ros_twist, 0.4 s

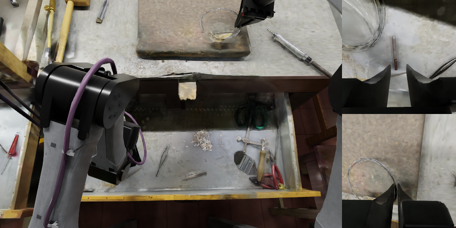R 550 -161 63, 45 21 -87, 2 -97 -23, 5. L 248 162 -217, 44 6 -90, 26 -96 6, 29. Camera 100 43 531, 37 -3 -93, -2 -100 2

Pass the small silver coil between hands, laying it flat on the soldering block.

right_twist: {linear: {x: 0.001, y: 0.001, z: -0.033}, angular: {x: 0.00, y: 0.00, z: 0.01}}
right_gripper: {position: 0.000}
left_twist: {linear: {x: 0.000, y: 0.000, z: 0.000}, angular: {x: 0.00, y: 0.00, z: 0.00}}
left_gripper: {position: 0.030}
